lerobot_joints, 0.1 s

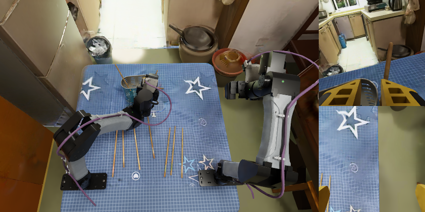R joints -13 77 98 -84 -6 -11, 274 -355 302, 46 0 -89, -2 -100 0, 93. L joints -48 108 59 40 -39 5, 419 3 197, 98 -15 -10, -17 -97 -17, 18. Camera -110 -19 920, 47 -2 -88, -3 -100 1
{"right_j1.pos": -12.7, "right_j2.pos": 76.9, "right_j3.pos": 97.7, "right_j4.pos": -83.5, "right_j5.pos": -5.6, "right_j6.pos": -10.5, "right_grip.pos": 100, "left_j1.pos": -47.6, "left_j2.pos": 107.6, "left_j3.pos": 59.5, "left_j4.pos": 40.4, "left_j5.pos": -38.7, "left_j6.pos": 4.9, "left_grip.pos": 20}

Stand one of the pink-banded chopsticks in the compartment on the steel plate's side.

{"right_j1.pos": -12.7, "right_j2.pos": 76.9, "right_j3.pos": 97.7, "right_j4.pos": -83.5, "right_j5.pos": -5.6, "right_j6.pos": -10.5, "right_grip.pos": 100, "left_j1.pos": -47.0, "left_j2.pos": 107.2, "left_j3.pos": 58.3, "left_j4.pos": 44.6, "left_j5.pos": -38.2, "left_j6.pos": 5.7, "left_grip.pos": 21}
